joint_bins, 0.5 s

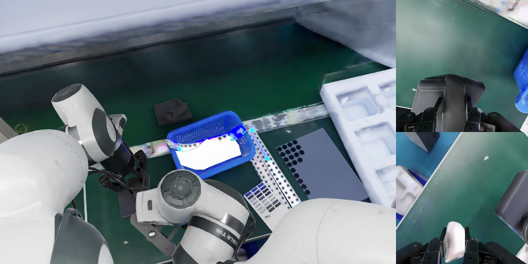R joints -64 -23 128 -130 24 148 -76, 267 137 133, 13 6 -99, 83 54 14, 27. L joints -34 7 22 -138 -22 125 -16, 384 218 128, -34 -20 -92, 34 -94 8, 37. Camera 37 141 1045, 44 -13 -89, -29 -96 0

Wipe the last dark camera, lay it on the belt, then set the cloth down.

89 102 162 145 160 112 99 1 130 153 120 152 134 142 190 0
